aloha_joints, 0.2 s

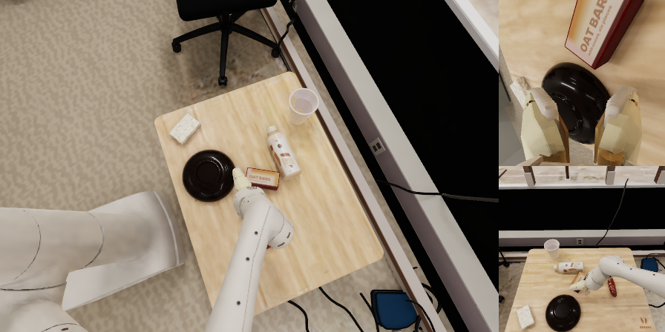R joints -27 50 63 90 -14 52 -146, 471 -6 85, -6 60 -80, -10 -80 -59, 88. Camera 443 -161 911, 10 24 -97, 93 -38 0
[-0.472, 0.881, 1.092, 1.575, -0.250, 0.914, -2.547, 0.60]

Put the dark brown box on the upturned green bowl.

[-0.312, 0.763, 0.998, 1.632, -0.375, 0.888, -2.203, 0.67]
